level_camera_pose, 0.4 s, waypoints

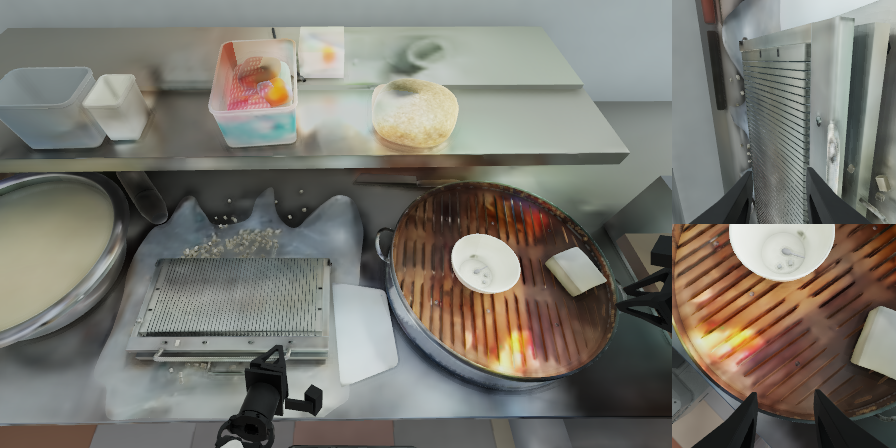R 497 535 216, -36 86 36, 72 1 70, 35. L -116 706 163, 13 53 84, -3 85 -53, 33. Base. Camera 849, 0 82 57, 100 0 0
R624634304464586536572501570035 L471677291513553584497585447033 B500500500

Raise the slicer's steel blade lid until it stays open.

R624634304464586536572501570036 L433686284502526597500597474033
